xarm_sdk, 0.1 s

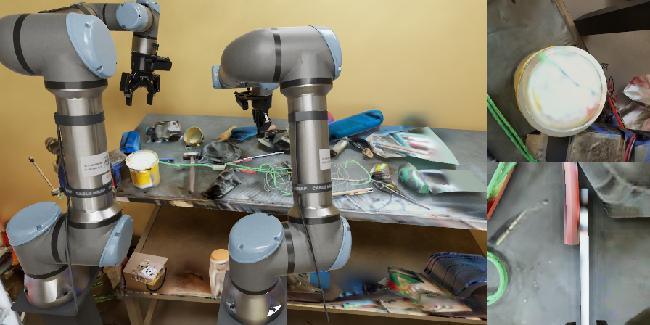R 675 -228 110, -1 0 -100, 90 43 -1, 14. L 515 170 285, -27 15 -95, -83 46 31, 87. Camera -582 -280 790, 84 8 -54, 9 -100 0
right.set_servo_cartesian([674.8, -228.3, 109.8, -179.6, -0.3, 115.6])
right.set_gripper_position(135)
left.set_servo_cartesian([515.1, 170.4, 284.7, 161.8, -0.2, -119.1])
left.set_gripper_position(846)

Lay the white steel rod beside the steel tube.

right.set_servo_cartesian([680.8, -222.6, 103.8, -179.8, -0.2, 115.7])
left.set_servo_cartesian([515.0, 171.5, 285.0, 162.0, -0.1, -119.0])
left.set_gripper_position(850)
